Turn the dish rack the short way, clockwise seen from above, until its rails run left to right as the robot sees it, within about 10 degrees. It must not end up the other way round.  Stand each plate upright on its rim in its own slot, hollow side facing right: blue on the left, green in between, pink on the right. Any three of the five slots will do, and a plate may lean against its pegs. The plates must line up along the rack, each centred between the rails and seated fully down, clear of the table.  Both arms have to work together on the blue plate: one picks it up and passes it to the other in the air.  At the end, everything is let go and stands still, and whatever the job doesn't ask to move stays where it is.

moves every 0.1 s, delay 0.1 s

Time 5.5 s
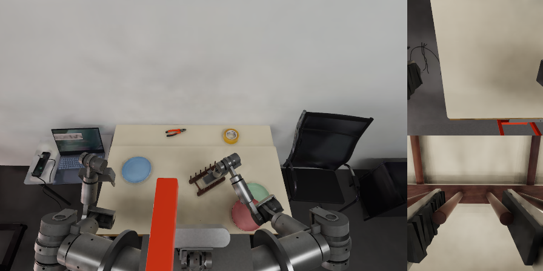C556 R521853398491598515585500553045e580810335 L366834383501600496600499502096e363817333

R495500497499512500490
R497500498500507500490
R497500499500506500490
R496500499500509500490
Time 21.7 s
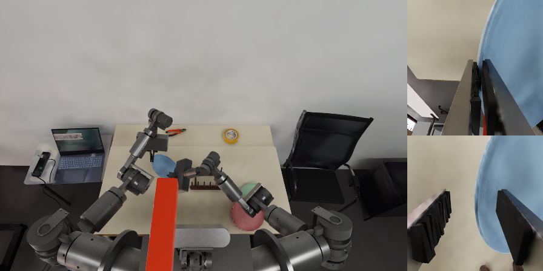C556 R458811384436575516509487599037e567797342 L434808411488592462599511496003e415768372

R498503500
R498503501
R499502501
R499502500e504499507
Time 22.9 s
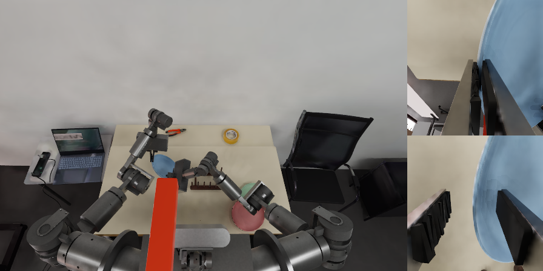C556 R456813384437576516510487599037e568797344 L434808411488592462599511496003e415768372

R498502500e504499506
R499502502
hold
hold
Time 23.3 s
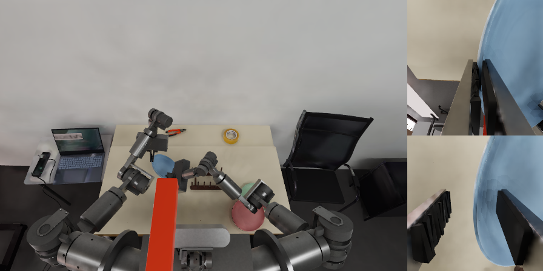C556 R455814384437576516509487599037e569796346 L434808411488592462599511496003e415768372

hold
hold
R500500500499500501463
R500500500499500501463
R500500500500500500489
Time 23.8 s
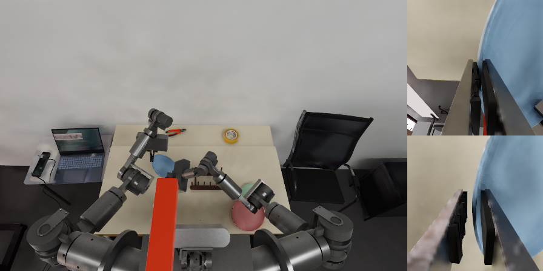C556 R455814385436575516510487599007e569796346 L434808411488592462599511496003e415768372

hold
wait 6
L500500500500500500540
L500499500500500500540
L500498501500500500532
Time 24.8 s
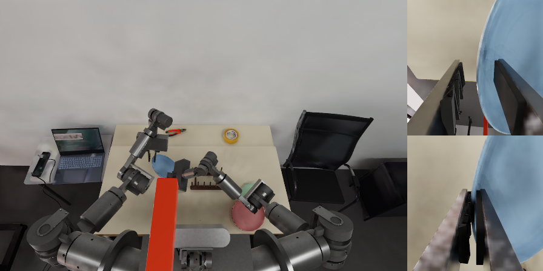C556 R455814385436575516510487599004e569796346 L434808411488592462599511496033e415768372

L500496502500500500513
L501492503
L502488504
L502487505
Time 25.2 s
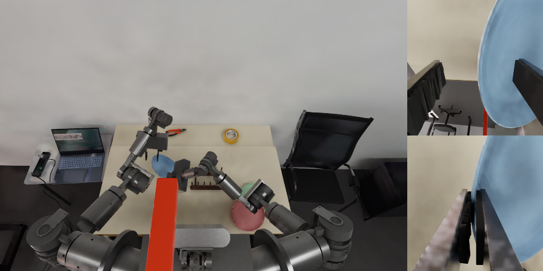C556 R455814385436575516510487599004e569796346 L434805412488592462599511496056e415766373

L502489505
L502488505
L502487505e496485507
L502487505e496484507
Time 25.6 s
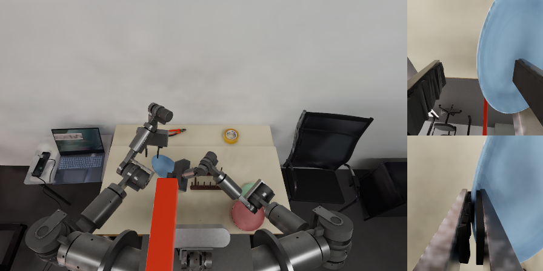C556 R455814385436575516510487599004e569796346 L435800414488592461599511496056e416760375

L500489505
L500494503
hold
hold
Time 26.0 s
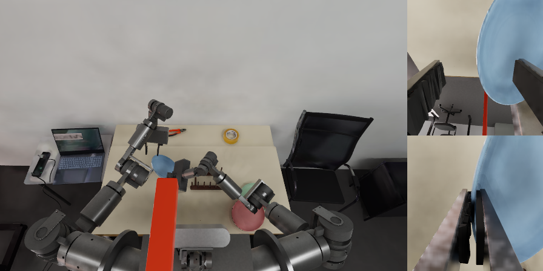C556 R455814385436575516510487599004e569797346 L435797415488592462599511496056e415755376

hold
R502499499497502502497e503504499
R507496497487508510497e512514493
R516490498475515519497e525527485
R531486505467521525497e535535478
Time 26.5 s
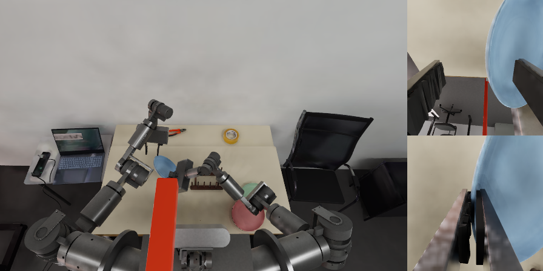C556 R458812384429569511519504598004e574801343 L435797415488592462599511496056e415755376

R547482515463525528497e543539472
R562482523463527527497e547537468
R573483527465526525497e547533465
R573485525471522522497e543526467
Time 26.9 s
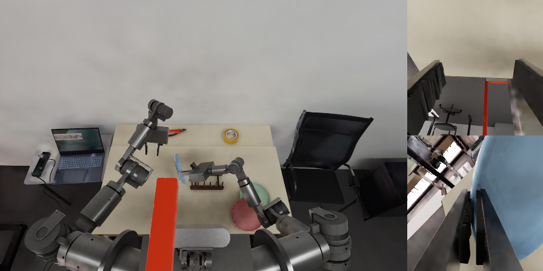C556 R480802391409540511537565566004e591816332 L435797415488592462599511496056e415755376

R563490520479517517497e536518473
R540496512488510509497e522510484
R515500503496503503497e508503494
R502500500
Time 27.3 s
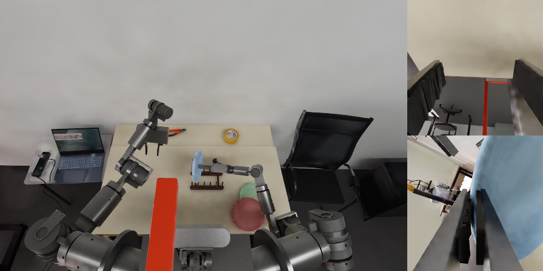C556 R501798399406525522532587538004e604823322 L435797415488592462599511496056e415755376

hold
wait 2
R500506500499500498497
R500512500498500496497
R500507501
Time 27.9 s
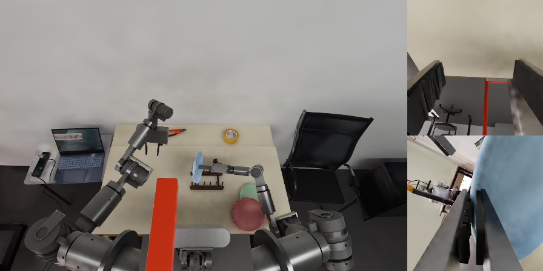C556 R501800399406527522533587537004e605823322 L435797415488592462599511496056e415755376

R500507500
R501511500
R501513500
R501513500
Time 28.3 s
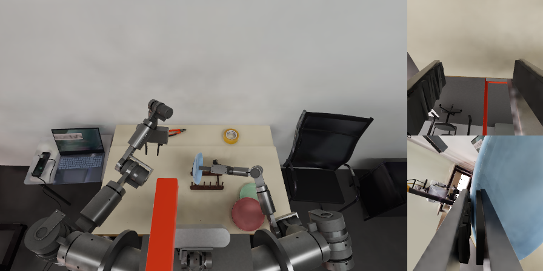C556 R502804399407528521535587536004e606824321 L435797415488592462599511496056e415755376

R501513499
R502513499
R501513500
R500513500500500499497
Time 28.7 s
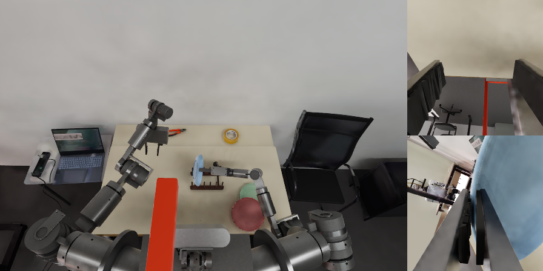C556 R502810399407528521535587536004e607825319 L435797415488592462599511496056e415755376

R500507499
R498506500500500498497
R497508500500500497497
R497505500
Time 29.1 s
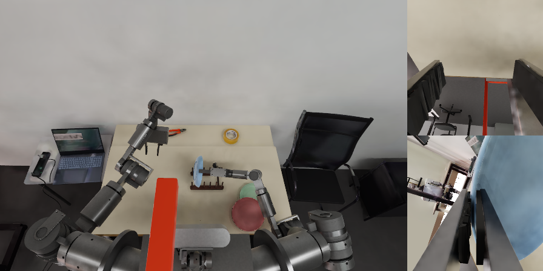C556 R502814399407531522537586536004e607825318 L435797415488592462599511496056e415755376

R497505500500500498497
R497507500500500497497
R497506500
R498505499500500498497
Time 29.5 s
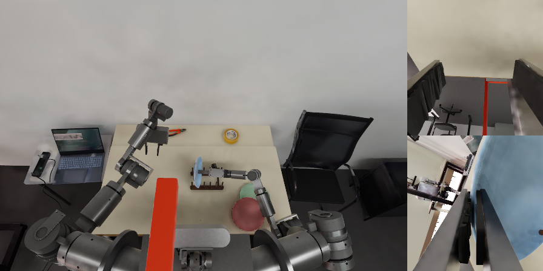C556 R501816399408534522540584536004e607825319 L435797415488592462599511496056e415755376

R498505499
R497504500500500498497
R498503500
R499503500
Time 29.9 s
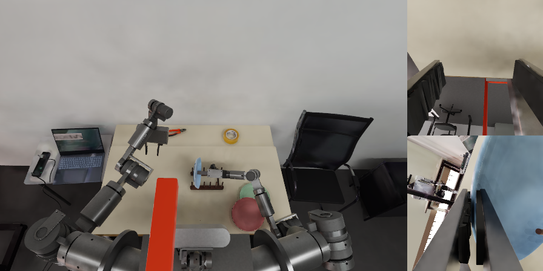C556 R500819399410537522542583536004e606824319 L435797415488592462599511496056e415755376

R498504500500500499497
R498503500
R498503500500500499497
R499503500
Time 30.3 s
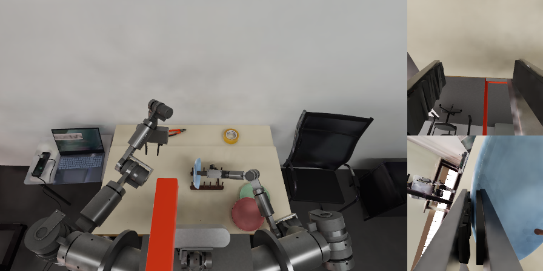C556 R499820399410538522543582536004e606824319 L435797415488592462599511496056e415755376

R499502500500500499497
R499502500
R499501500
R499502500500500499497
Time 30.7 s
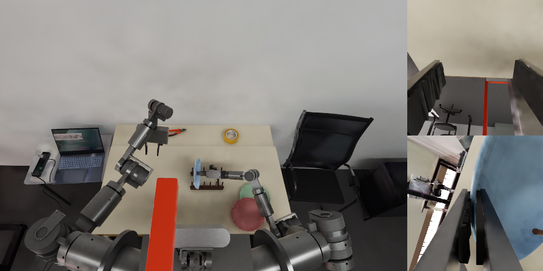C556 R499821399411539522544582536004e606824319 L435797415488592462599511496056e415755376

R499502500
hold
R499501499
R499502500500500499497
R499503500
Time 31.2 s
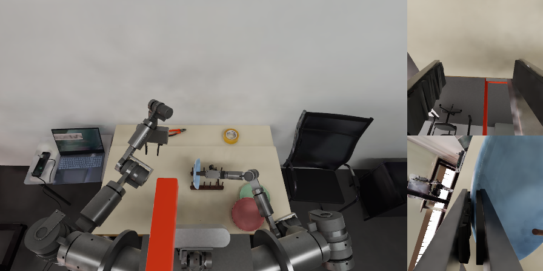C556 R498822399411540522545581536004e605824319 L435797415488592462599511496056e415755376

hold
R499501500
R500502500
R500502500
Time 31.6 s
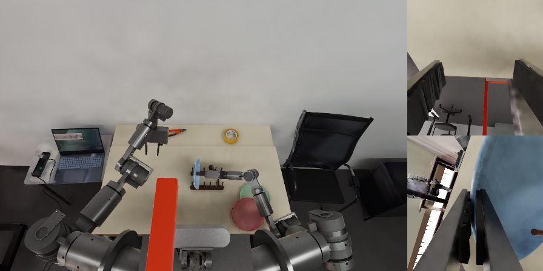C556 R498823399411540522546581536004e605824319 L435797415488592462599511496056e415755376

R500502500
hold
hold
hold
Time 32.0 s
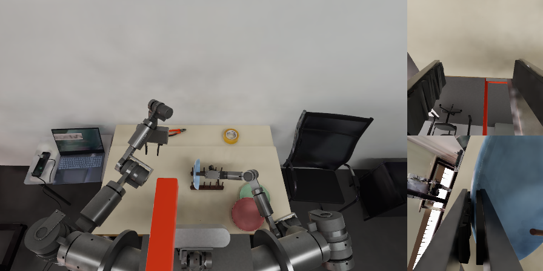C556 R498823399411540522546581536004e605824319 L435797415488592462599511496056e415755376

hold
R500499499500500499540
R501499499500500499540
R502498500500500500540
R503498499500500500523
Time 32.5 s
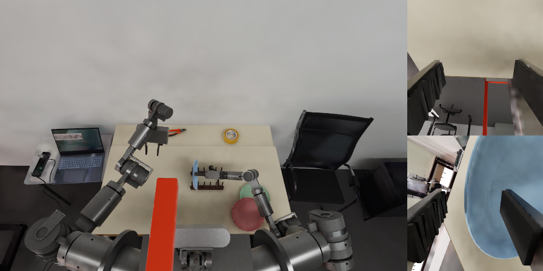C556 R498823399411541522546581536051e605824319 L435797415488592462599511496056e415755376

R506495498500500500507
R509492498
R510491498
R506495498
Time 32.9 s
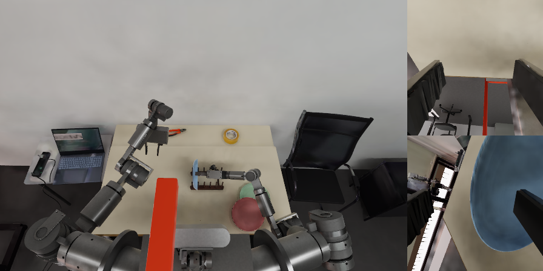C556 R501820398411541522546581537066e607824320 L435797415488592462599511496056e415755376

R506495498
R509492498
R511492498
R506496498
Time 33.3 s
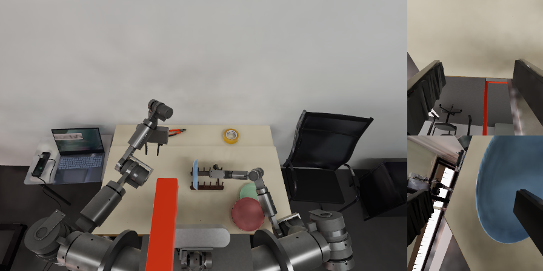C556 R505817397411541522546581537066e609825320 L435797415488592462599511496056e415755376

R501499500
hold
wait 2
R502506503497501497500e498498505
R507520512491502490500e493493518
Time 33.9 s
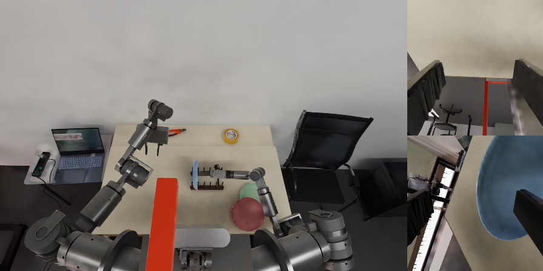C556 R506817397412542522547581535066e609824321 L435797415488592462599511496056e415755376

R516531523486505483500e487487532
R526532530482509478500e484481540
R532527530481512477500e484478542
R531515526485512481500e487480535
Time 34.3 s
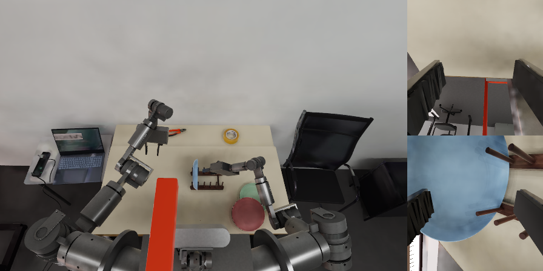C556 R515832407430570516572569511066e604819333 L435797415488592462599511496056e415755376

R522507515491508488500e492487521
R508500506497503496500e497495507
hold
hold
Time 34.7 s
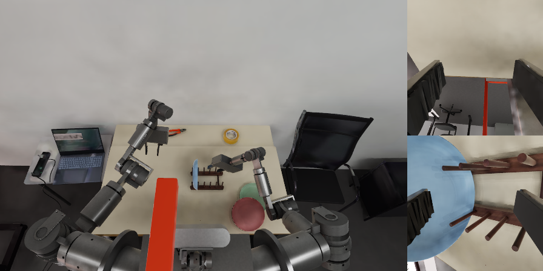C556 R522835412443581513582558496066e600813342 L435797415488592462599511496056e415755376

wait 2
R503508498497501497500e499499501
R513528491489504487500e495494508
R529546483481509475500e490487517
R547548478477514465500e487482523
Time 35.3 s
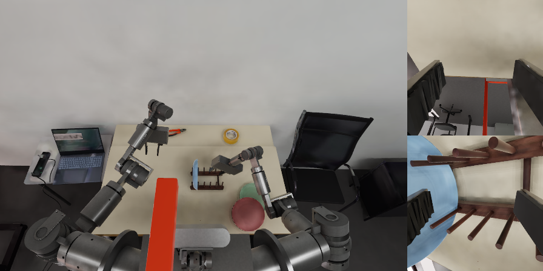C556 R528844409457590505589543485066e599811345 L435797415488592462599511496056e415755376

R564537475477518458500e486477526
R574517476480521455500e486475526
R570497481486521458500e487477523
R555486486492518465500e490481518
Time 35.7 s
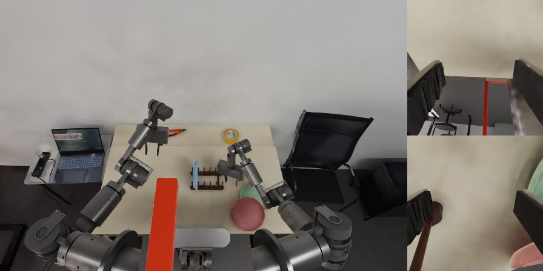C556 R557857398518596477585473454066e593803355 L435797415488592462599511496056e415755376

R533486492496511478500e494488511
R511494499499504493500e498495504
hold
hold
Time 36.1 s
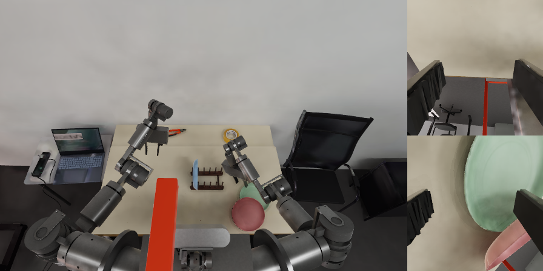C556 R569853395539587468567450445066e591798359 L435797415488592462599511496056e415755376

hold
hold
R501506499500500500460
R502511498500500500460
R502507498500500500484
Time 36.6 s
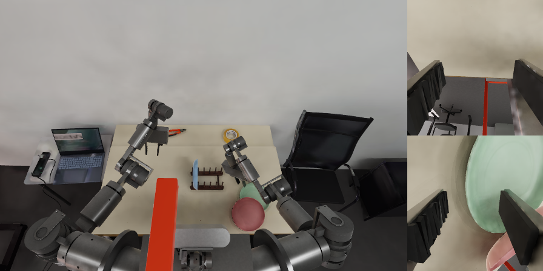C556 R569854395539587469567450445035e591798359 L435797415488592462599511496056e415755376

R501507498500500500495
R501510499
R501509499
R501508498
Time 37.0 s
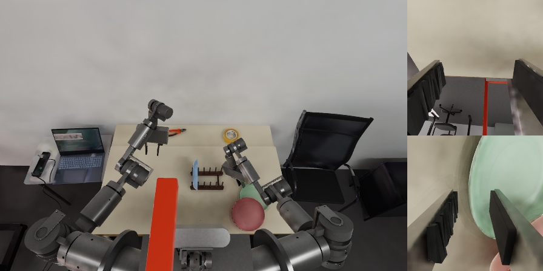C556 R570858395539587469567450445026e591799358 L435797415488592462599511496056e415755376

R502508498
R502507498
R501506498
R501505498
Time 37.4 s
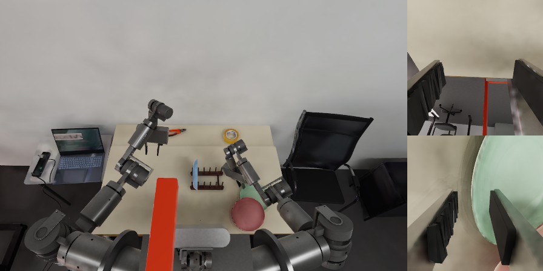C556 R571861394539587469567450445025e592801357 L435797415488592462599511496056e415755376

R502505499
R502505499
R502504498
R502503498
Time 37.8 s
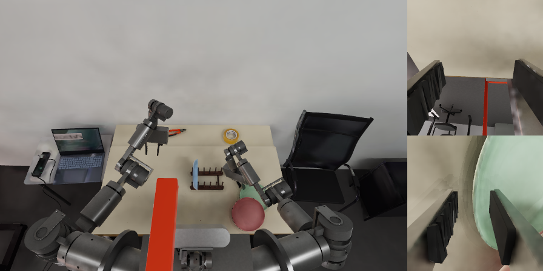C556 R571863394539587469567450445025e592801356 L435797415488592462599511496056e415755376

R502503499
R501503499
R501502499
R501502499
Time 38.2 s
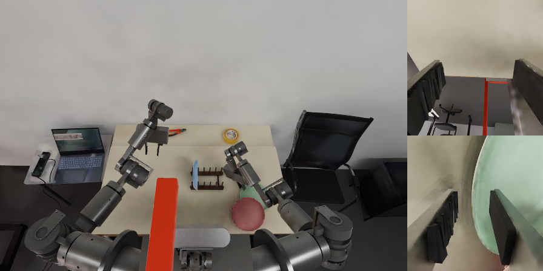C556 R572864393539587469567450445025e593802355 L435797415488592462599511496056e415755376

R501502499
R501502499
R501502499
R501502499
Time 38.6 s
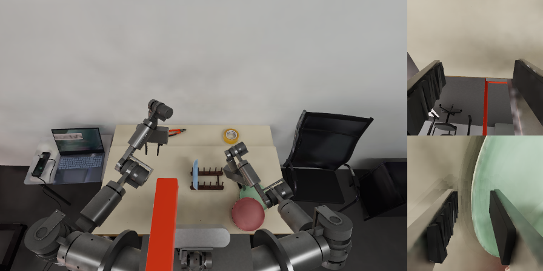C556 R572865393539587469567450445025e593803355 L435797415488592462599511496056e415755376

R501502499
R501502499
R501503499
R501503499
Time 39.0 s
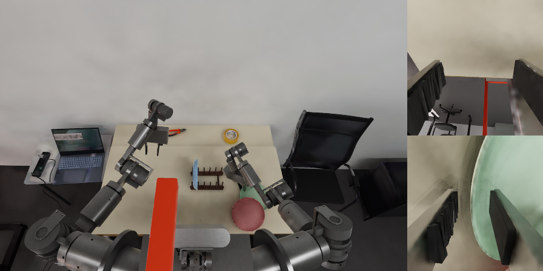C556 R573866392539587469567450445025e594803355 L435797415488592462599511496056e415755376

R501502499
hold
hold
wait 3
R500501500500499499475
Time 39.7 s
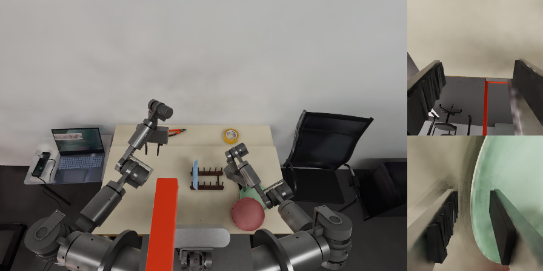C556 R573867392539587469567450445025e594803354 L435797415488592462599511496056e415755376

R500501500500499499475
hold
hold
R503500504
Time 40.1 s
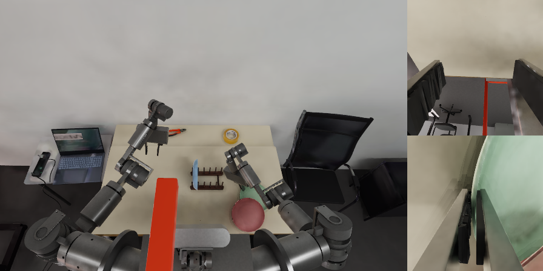C556 R573867392539586469567450446004e594803355 L435797415488592462599511496056e415755376

R505500508
R506500510
R506499510
R506499510
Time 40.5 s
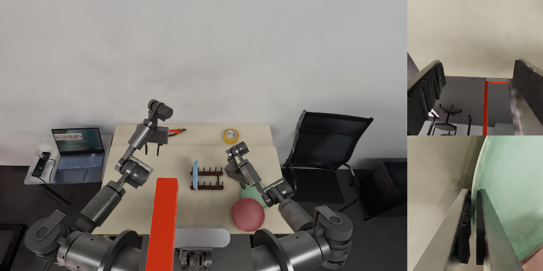C556 R575867395540586469567450446004e594802356 L435797415488592462599511496056e415755376

R506500510
R506500510
R506500510
R506500511
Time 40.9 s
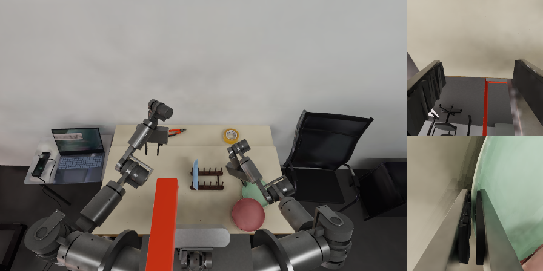C556 R578867400539586469567450446004e595799359 L435797415488592462599511496056e415755376

R506500510
R506500509
R505500509
R503500506
